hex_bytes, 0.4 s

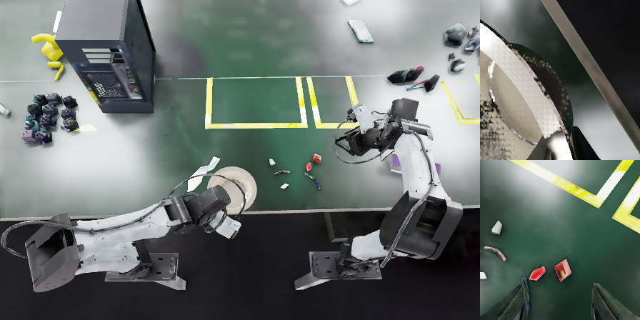R 330 763 476, -50 73 46, 78 14 62, 46. L -49 862 290, 34 83 44, -50 56 -66, 13. Camera 939, 1 89 46, 100 -1 0

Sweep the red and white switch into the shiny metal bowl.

7548B3B15AF893C570C23CC78288BA7ACAA3BD0FFF
